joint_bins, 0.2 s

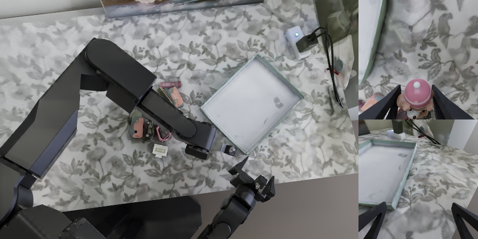R joints 5 6 -1 -104 -5 1 32, 437 -227 60, 92 2 -39, 3 -100 2, 99. L joints 72 -13 -101 95 74 16 -77, 373 -21 82, 0 1 -100, -93 -36 0, 46. Camera 277 -22 947, 13 11 -99, 65 -76 0

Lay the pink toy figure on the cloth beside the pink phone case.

128 128 129 127 128 129 129 253 128 127 127 129 128 128 129 99
